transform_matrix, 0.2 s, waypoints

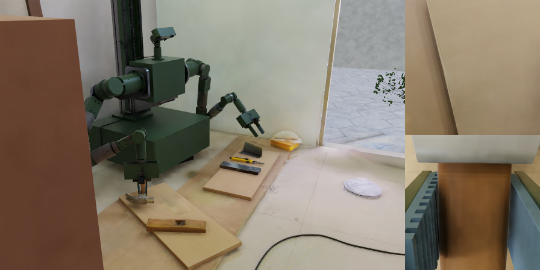R 262 -441 73, 8 -11 -99, -75 -67 1, 24. L 425 420 145, 70 -5 -71, -11 -99 -4, 64. Camera 1295 -1476 885, -53 78 -34, 83 56 0
right matrix: 0.661 -0.746 0.083 0.262 -0.738 -0.666 -0.110 -0.441 0.137 0.012 -0.990 0.073; gripper: 0.024
left matrix: 0.705 -0.111 0.701 0.425 -0.109 -0.993 -0.047 0.420 0.701 -0.043 -0.712 0.145; gripper: 0.064

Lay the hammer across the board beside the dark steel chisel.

right matrix: 0.658 -0.748 0.088 0.262 -0.740 -0.664 -0.105 -0.440 0.137 0.004 -0.991 0.089; gripper: 0.000
